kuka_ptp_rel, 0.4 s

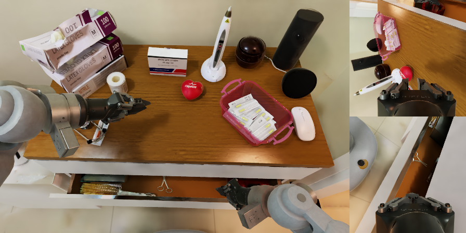R joints -85 48 2 119 -54 -4 -52, 279 -112 -174, 32 40 -86, 80 38 47, 0. L joints 68 -34 -27 -125 31 -31 51, 432 115 115, 43 -69 -58, -15 58 -80, 21. Camera 113 38 627, 49 0 -87, 1 -100 1

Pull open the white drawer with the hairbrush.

R: PTP_REL {A1 3.98, A2 0.86, A3 -4.81, A4 -1.57, A5 -5.02, A6 2.42, A7 -3.22}
L: PTP_REL {A1 -8.29, A2 0.58, A3 8.66, A4 -0.19, A5 5.90, A6 -1.53, A7 -0.03}
L: GRIP(20.0)
